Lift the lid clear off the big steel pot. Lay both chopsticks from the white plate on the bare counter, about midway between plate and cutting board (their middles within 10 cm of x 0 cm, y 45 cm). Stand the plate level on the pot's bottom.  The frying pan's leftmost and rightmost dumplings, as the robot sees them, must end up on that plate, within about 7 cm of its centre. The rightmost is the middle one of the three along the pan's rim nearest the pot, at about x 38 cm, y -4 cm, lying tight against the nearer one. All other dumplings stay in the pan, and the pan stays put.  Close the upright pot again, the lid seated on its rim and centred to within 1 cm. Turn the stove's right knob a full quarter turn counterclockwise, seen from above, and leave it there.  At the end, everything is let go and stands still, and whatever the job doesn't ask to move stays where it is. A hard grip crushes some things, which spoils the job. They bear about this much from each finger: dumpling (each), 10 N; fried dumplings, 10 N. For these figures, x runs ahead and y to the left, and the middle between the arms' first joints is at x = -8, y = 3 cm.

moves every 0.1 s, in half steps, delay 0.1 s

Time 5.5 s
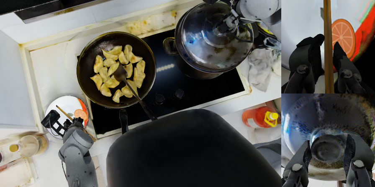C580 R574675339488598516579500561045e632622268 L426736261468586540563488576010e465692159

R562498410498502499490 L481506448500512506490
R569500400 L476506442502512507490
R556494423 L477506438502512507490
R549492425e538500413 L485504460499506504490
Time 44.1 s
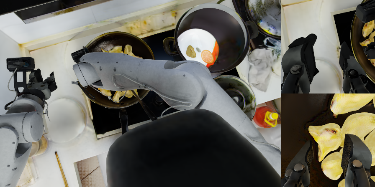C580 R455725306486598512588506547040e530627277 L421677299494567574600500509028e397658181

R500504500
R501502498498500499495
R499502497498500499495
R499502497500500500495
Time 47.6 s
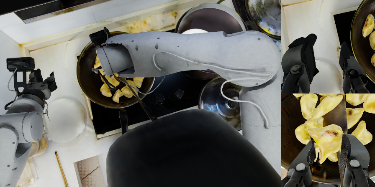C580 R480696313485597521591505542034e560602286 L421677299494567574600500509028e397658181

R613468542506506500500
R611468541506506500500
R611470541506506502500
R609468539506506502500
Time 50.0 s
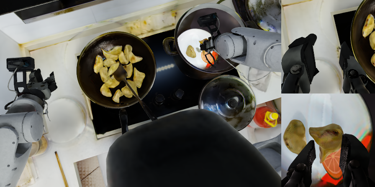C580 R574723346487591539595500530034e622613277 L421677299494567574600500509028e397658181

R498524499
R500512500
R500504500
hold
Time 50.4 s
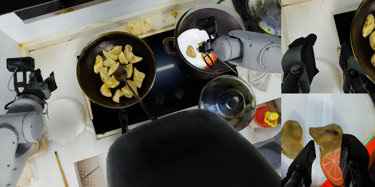C580 R574727345487591539595500530034e622617278 L421677299494567574600500509028e397658181

hold
R499500502502500501514
R497500501502500501511
R499500497500500500507
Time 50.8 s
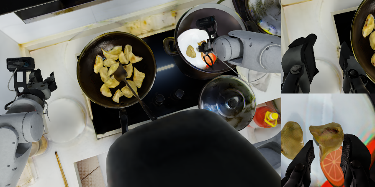C580 R574727346487591539595500530041e622617278 L421677299494567574600500509028e397658181

hold
hold
hold
R500466500
R502432501
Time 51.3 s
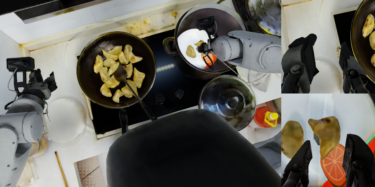C580 R574726345487591539595500530044e622616277 L421677299494567574600500509028e397658181

R501398503500500500500
R503384499498500499500
R503376499498500499526e531470453
R506376495498500499526e531478455
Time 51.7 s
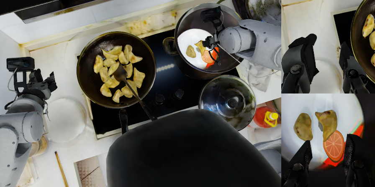C580 R574708344489593536595500530049e627609270 L421677299494567574600500509028e397658181

R517392472496498501517
R533408448496494499500
R550448421494492498500
R554472414494490500500
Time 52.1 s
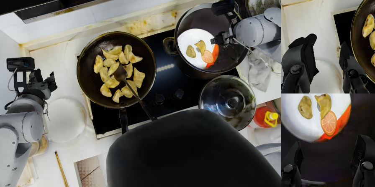C580 R580689336490594532594498533069e635607259 L421677299494567574600500509028e397658181

R529490442495494503500e548572442
R528490444497492503500e530526436
R544492420496490501500
R567490399493490496500e496402386
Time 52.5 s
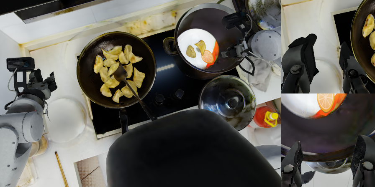C580 R587687322488596526592500540069e643613244 L421677299494567574600500509028e397658181

R582484400494492494500
R581494402494492492500
R575502400494492494500
R564526403495490494500
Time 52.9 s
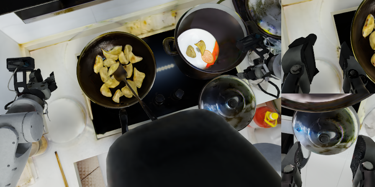C580 R600686301488597520588501548069e641597223 L421677299494567574600500509028e397658181

R558546407499490496500e461454425
R533576420500490500500e474470463
R521596433502492501500
R498612451503492503500
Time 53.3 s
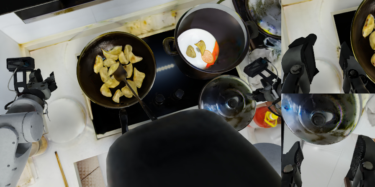C580 R609697287489597521583497556069e636591212 L421677299494567574600500509028e397658181

R484618466503494503500e520514577
R476606478503494505500e519516594
R481594475501494504500
R491570482
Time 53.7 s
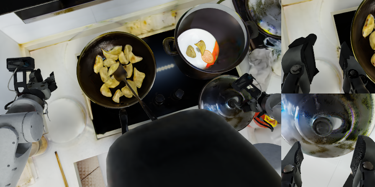C580 R607718282486595526580495559069e639594223 L421677299494567574600500509028e397658181

R490552486499498502500e504516560
R495528494e496500545
R501514490
R503502497
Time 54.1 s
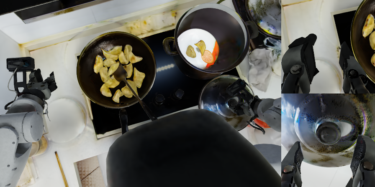C580 R605726281485595527580496560069e640597232 L421677299494567574600500509028e397658181

hold
hold
R501530504
R498560508
R494550500e505534550
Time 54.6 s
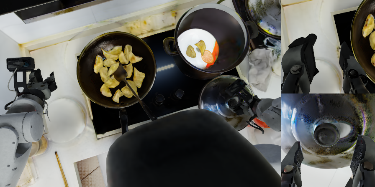C580 R606729282485595527580495560069e641600234 L421677299494567574600500509028e397658181

R493536496e496518545
R501534498
R501524498
R498508499
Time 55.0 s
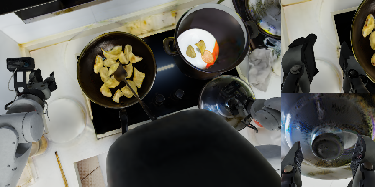C580 R605737282485595527580496560069e642605241 L421677299494567574600500509028e397658181

R500502500500500500460
R501502498500500500460
R501502498500500500460
R501500498500500500460
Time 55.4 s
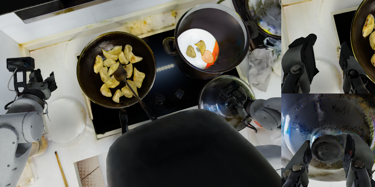C580 R605737282485595527580496560045e642606242 L421677299494567574600500509028e397658181

R501500498500500500460
R501500498500500500460
R501492496
R502480494
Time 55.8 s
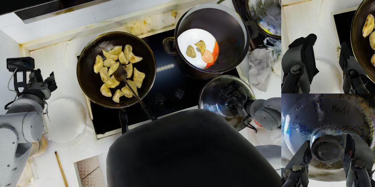C580 R605737282485595527580496560045e642605242 L421677299494567574600500509028e397658181

R506460494494500498490e474446504
R511446493490500497490e464430501
R519438491482498490490
R524436489475498486490
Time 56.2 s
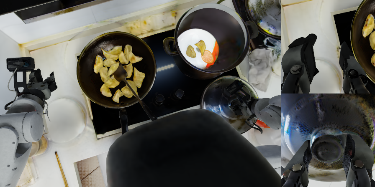C580 R606730279486597520580499560045e638597242 L421677299494567574600500509028e397658181

R513456504488498492490
R505480512
R499496504
R499498504
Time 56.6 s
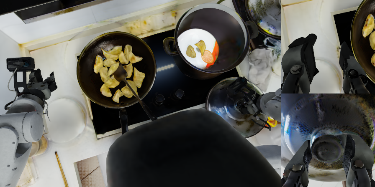C580 R609723278491599511580501561045e634590240 L421677299494567574600500509028e397658181

R497498503
R497498503
R499498504
hold
hold
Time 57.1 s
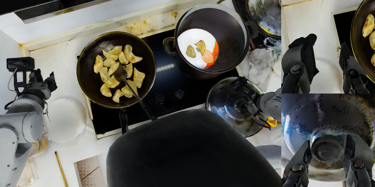C580 R609723278490599512580500561045e634589239 L421677299494567574600500509028e397658181

hold
R509480499
R520460498
R535426496
R541404496
R536390499
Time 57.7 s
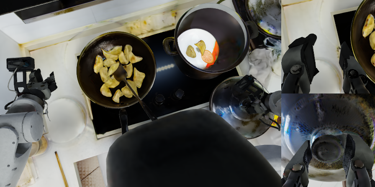C580 R612713277489599511579503561045e628581233 L421677299494567574600500509028e397658181

R527386500e412428426
R516384501e407438429
R514384502504500495490
R507386513506500495490
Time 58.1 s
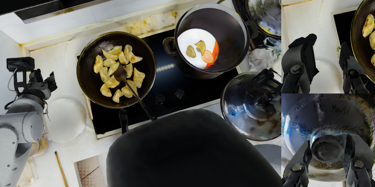C580 R614691276488599510579503561045e612568219 L421677299494567574600500509028e397658181

R501388523505502497490
R480424557505500497490
R461460584506500495490
R444490591
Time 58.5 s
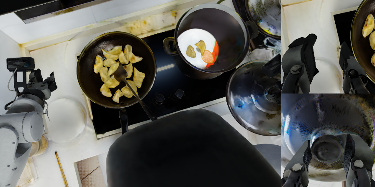C580 R611673284488598514580501560045e599563215 L421677299494567574600500509028e397658181

R444502591
R442508593
R442510593e498508587
R441510595500498500490e499514584
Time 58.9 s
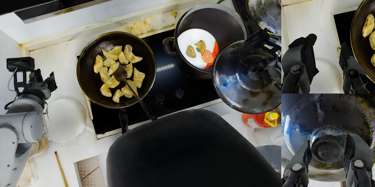C580 R599673302490598514580500560045e594562231 L421677299494567574600500509028e397658181

R437508595
R438508596
R438508596502498501490
R440508597e490530579
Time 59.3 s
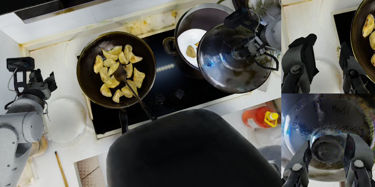C580 R586674321489598515580500560045e592565247 L421677299494567574600500509028e397658181

R440508597e491536577
R443518589
R448526580
R474544544
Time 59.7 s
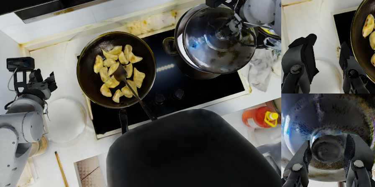C580 R574676339488598515579500561045e589571261 L421677299494567574600500509028e397658181

R492554518
R504544501e512518521
R503528499e515512511
R499512502
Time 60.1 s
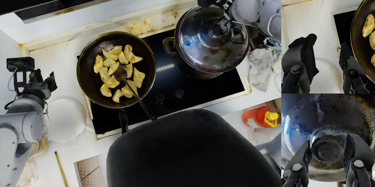C580 R572684343489598515579500561045e587576268 L421677299494567574600500509028e397658181

R500506500
hold
hold
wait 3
R503502499500500500518
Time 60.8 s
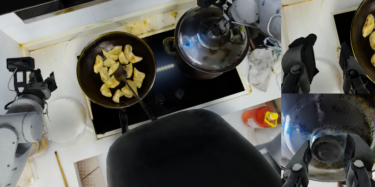C580 R572684343488598515579500561045e588576269 L421677299494567574600500509028e397658181

R503502499500500500518
R503502499500500500516
hold
hold
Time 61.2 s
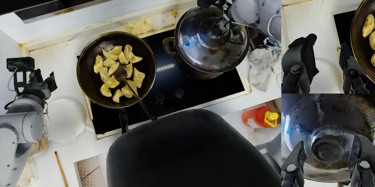C580 R572685343488598516579500561061e588576268 L421677299494567574600500509028e397658181

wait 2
R501476477
R502450453498502499500
R486458424497504497500
R473480406495504496500
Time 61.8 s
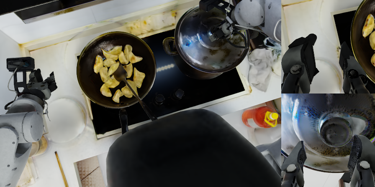C580 R572680336489598514580500560061e589572263 L421677299494567574600500509028e397658181

R463496390493502496500e505466437
R463496392494502494500e507472437
R459496389493502496500
R463496390493502496500
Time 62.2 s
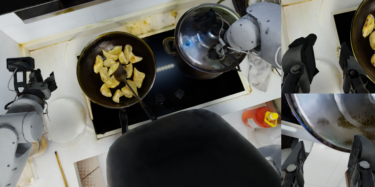C580 R566679315493599510582501557061e589566251 L421677299494567574600500509028e397658181

R465504392494502494500
R464512394494504494500
R465538405494502494500e493496489
R468560416494502494500e491506522
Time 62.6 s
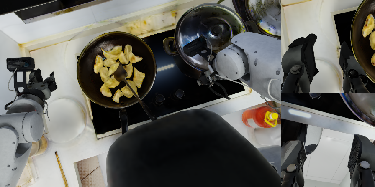C580 R559682294496600505584500554061e586563242 L421677299494567574600500509028e397658181

R472588437490502497500
R480604458492500498500
R488614477493500496500
R494616486493500496500
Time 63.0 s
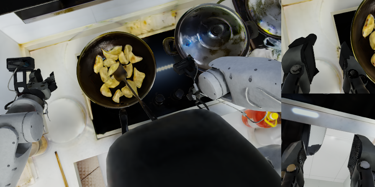C580 R554699285498600503585500552061e582567254 L421677299494567574600500509029e397658181

R493616496495502496500e473582619
R493616496495502496500e480596611
R489602495494502500500
R493588496
